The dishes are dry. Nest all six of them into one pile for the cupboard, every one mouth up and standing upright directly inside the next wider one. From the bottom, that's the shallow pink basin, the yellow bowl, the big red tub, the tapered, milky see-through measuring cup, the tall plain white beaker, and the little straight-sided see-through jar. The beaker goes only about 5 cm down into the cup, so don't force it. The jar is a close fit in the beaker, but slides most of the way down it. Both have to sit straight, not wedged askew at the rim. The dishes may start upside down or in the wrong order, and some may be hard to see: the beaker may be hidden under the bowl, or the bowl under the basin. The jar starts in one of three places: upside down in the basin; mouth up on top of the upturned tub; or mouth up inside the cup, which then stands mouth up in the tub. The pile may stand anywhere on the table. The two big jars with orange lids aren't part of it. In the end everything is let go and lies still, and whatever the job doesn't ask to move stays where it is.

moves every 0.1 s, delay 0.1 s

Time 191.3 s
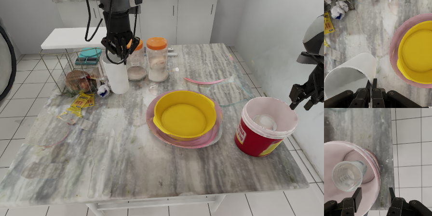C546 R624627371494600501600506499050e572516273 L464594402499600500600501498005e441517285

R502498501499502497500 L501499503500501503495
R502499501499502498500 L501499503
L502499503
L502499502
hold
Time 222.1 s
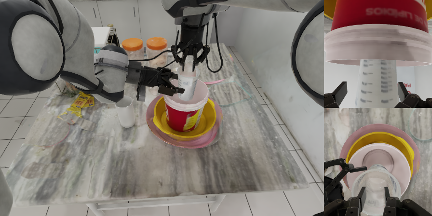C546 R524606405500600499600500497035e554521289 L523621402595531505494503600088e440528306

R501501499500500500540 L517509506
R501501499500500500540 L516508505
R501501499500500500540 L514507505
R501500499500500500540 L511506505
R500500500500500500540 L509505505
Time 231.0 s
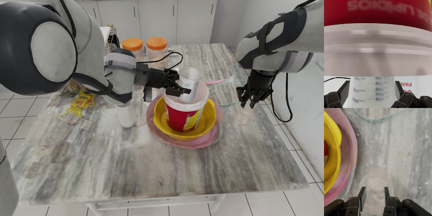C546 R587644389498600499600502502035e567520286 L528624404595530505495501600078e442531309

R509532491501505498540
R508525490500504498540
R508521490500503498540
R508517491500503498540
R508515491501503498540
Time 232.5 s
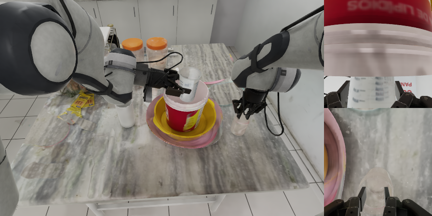C546 R588659389498600500600502498035e569524294 L528624404595530505495501600078e442531309

R507504489500501498540
R507504489500501498540
R506504489500501498540
R505504489499501498540
R504504488499500498540
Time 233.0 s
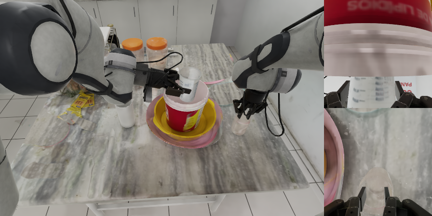C546 R589659389498600501600502497035e569524294 L528624404595530505495501600078e442531309

R503504488499500498540
R503501491499500498540
R502499494499500498540
R502499494499500498479
R502499494499500498479
R502499494499500498479
R502499494
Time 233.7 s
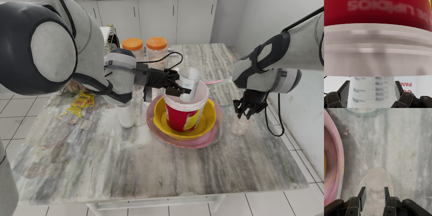C546 R589659389498600501600502497035e569524294 L528624404595530505495501600078e442531309

R502499494
R502498494499500498486
R502497495
R501496497
R500500500500500500500
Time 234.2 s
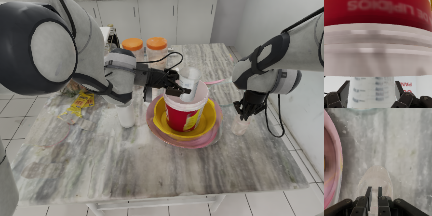C546 R589660388499600500600501496014e569524293 L528624404595530505495501600078e442531309

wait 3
R500477500
R500454500
R490435503
R480423506
R468422510500500502500
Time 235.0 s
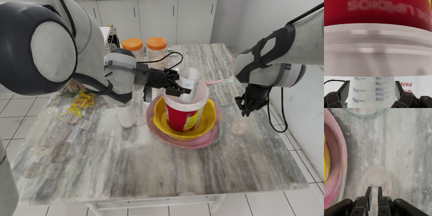C546 R588648389499600500600501496014e567521288 L528624404595530505495501600078e442531309

R458427512
R453434515500499503522
R451439517500499503522
R450442518500500504521
R449443519500500504508
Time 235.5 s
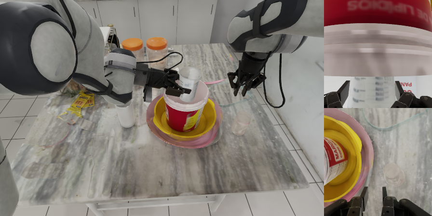C546 R572622392499600501600501497036e563516278 L528624404595530505495501600078e442531309

R446444520500500505500
R443445521500500505500
R440447521500500506500
R438449522499500506500
R447466519499499506500
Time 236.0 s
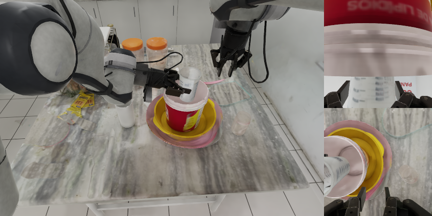C546 R553603398497600503600503496036e560516277 L528624404595530505495501600078e442531309

R459483517499499505500
R470498515498499505500
R478506514498500505500
R481506513498500505500
R481504513498500505500
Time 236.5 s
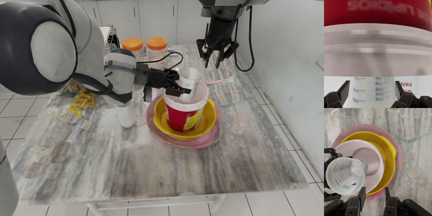C546 R544599399497600503600503497036e558516278 L528624404595530505495501600078e442531309

R480502514499500505500
R479501514499500505500
R479500513499500505500
R482500512499500505500
R485500511499500505500
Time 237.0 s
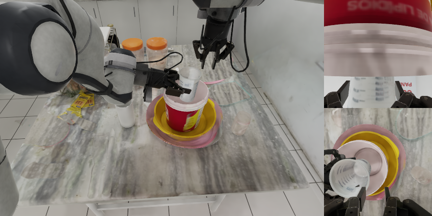C546 R541600400496600503600504496036e558517280 L528624404595530505495501600078e442531309

R487499511499499505500
R488499511499499505500
R491499509499499504500
R495500506
R499500502
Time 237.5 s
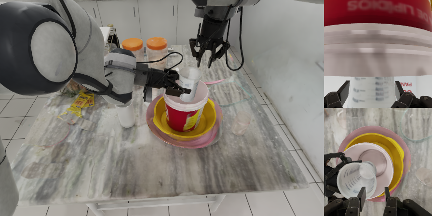C546 R538600403493600502600507496036e558517282 L528624404595530505495501600078e442531309

hold
R502499498
R502498497
R501499497
R500499497
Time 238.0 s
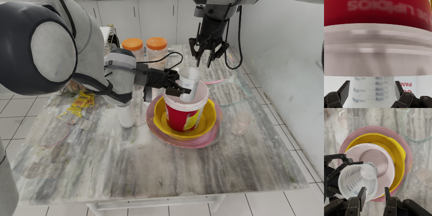C546 R537600404492600501600508497036e558518284 L528624404595530505495501600078e442531309

R500499497
R500499497
R501499497
R501499497
R501499497
R501499497
R501499497
R501500497
R500501498
R500502498
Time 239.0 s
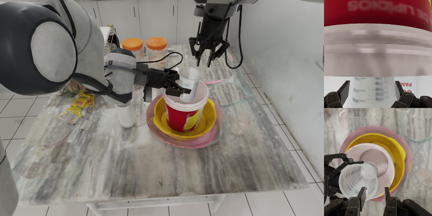C546 R537599403492600501600508497036e558518283 L528624404595530505495501600078e442531309

R500502498
hold
hold
hold
hold
